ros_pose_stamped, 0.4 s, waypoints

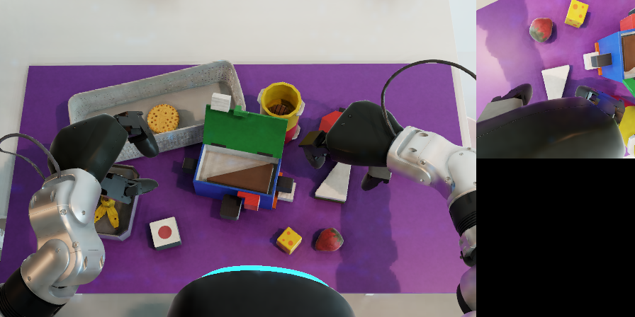R 320 -101 56, -24 11 -97, 32 95 3, 58, tips -32 48 137, -34 115 128, -56 41 57. L 270 146 160, 7 -54 -84, 100 8 4, 29, tips 2 65 132, 5 100 134, 44 42 57. Camera 13 6 855, 37 4 -93, 8 -100 -1
right_pose: {position: {x: 0.3199, y: -0.1013, z: 0.0561}, orientation: {x: -0.159, y: -0.978, z: -0.036, w: 0.127}}
right_gripper: {position: 0.0577}
right_thumb: {thumb_x: -0.0319, thumb_y: 0.0481, thumb_z: 0.1368}
right_index: {index_x: -0.0337, index_y: 0.1153, index_z: 0.1284}
right_middle: {middle_x: -0.0564, middle_y: 0.0405, middle_z: 0.0568}
left_pose: {position: {x: 0.2701, y: 0.1456, z: 0.1595}, orientation: {x: 0.655, y: 0.699, z: -0.181, w: 0.222}}
left_gripper: {position: 0.0285}
left_thumb: {thumb_x: 0.0024, thumb_y: 0.0646, thumb_z: 0.1317}
left_index: {index_x: 0.0047, index_y: 0.1001, index_z: 0.1343}
left_middle: {middle_x: 0.0435, middle_y: 0.0423, middle_z: 0.0572}

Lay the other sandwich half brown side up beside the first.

right_pose: {position: {x: 0.3112, y: -0.0976, z: 0.0239}, orientation: {x: -0.157, y: -0.979, z: -0.035, w: 0.128}}
right_gripper: {position: 0.0633}
right_thumb: {thumb_x: -0.0318, thumb_y: 0.0488, thumb_z: 0.1368}
right_index: {index_x: -0.0336, index_y: 0.1147, index_z: 0.1284}
left_pose: {position: {x: 0.2645, y: 0.1268, z: 0.1699}, orientation: {x: 0.762, y: 0.571, z: -0.145, w: 0.269}}
left_gripper: {position: 0.0364}
left_thumb: {thumb_x: 0.0026, thumb_y: 0.0641, thumb_z: 0.1318}
left_index: {index_x: 0.0048, index_y: 0.1007, index_z: 0.1345}
